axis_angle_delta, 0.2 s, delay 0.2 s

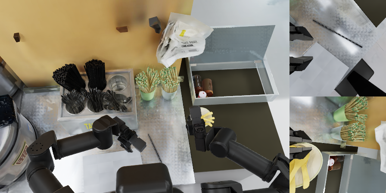R 434 -266 202, 74 -3 -67, 7 -99 13, 11. L 335 40 120, -16 -23 -96, -72 70 -4, 41. Camera -28 -10 1388, 45 -2 -89, -7 -100 -1

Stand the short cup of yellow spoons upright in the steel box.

right position: 9.2 -7.7 0.2; rotation: 0.01 -0.22 -0.98 3.2; gripper: 0.0
left position: 3.0 -9.1 -2.8; rotation: 0.20 -0.15 -0.97 23.7; gripper: 4.0
